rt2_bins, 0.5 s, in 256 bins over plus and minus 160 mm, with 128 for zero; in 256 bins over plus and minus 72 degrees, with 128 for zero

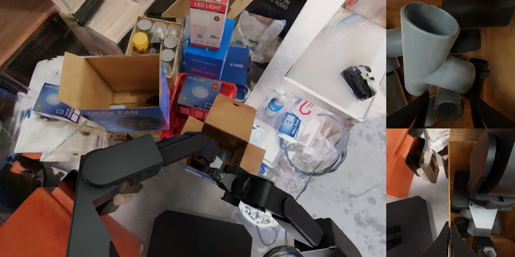R 389 22 306, 15 61 -77, 97 -26 -1, 2. L 453 68 174, -6 1 -100, -94 34 6, 50. Camera 349 86 976, 27 5 -96, 17 -99 0

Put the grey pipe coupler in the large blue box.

0 128 128 128 128 128 128 255 128 128 128 128 128 128 255
